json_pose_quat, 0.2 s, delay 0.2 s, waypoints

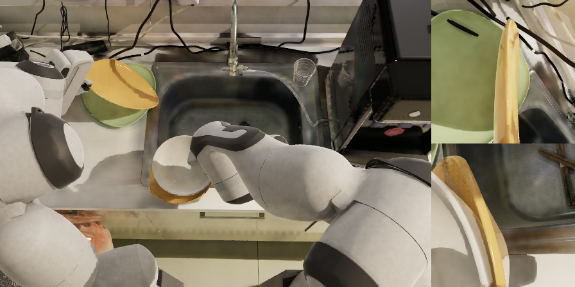R 304 30 341, 10 54 -84, -15 -82 -55, 10. L 542 392 386, 41 -48 -77, 53 -56 63, 5. Camera -27 3 1343, 38 2 -92, 2 -100 -1
{"right": {"position": [0.304, 0.030, 0.341], "rotation": [0.284, -0.954, 0.086, -0.025], "gripper": 0.010}, "left": {"position": [0.542, 0.392, 0.386], "rotation": [0.318, 0.877, 0.342, 0.110], "gripper": 0.005}}

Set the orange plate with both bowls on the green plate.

{"right": {"rotation": [0.284, -0.955, 0.084, -0.025], "gripper": 0.000}, "left": {"position": [0.525, 0.434, 0.320], "rotation": [0.299, 0.886, 0.336, 0.113], "gripper": 0.000}}
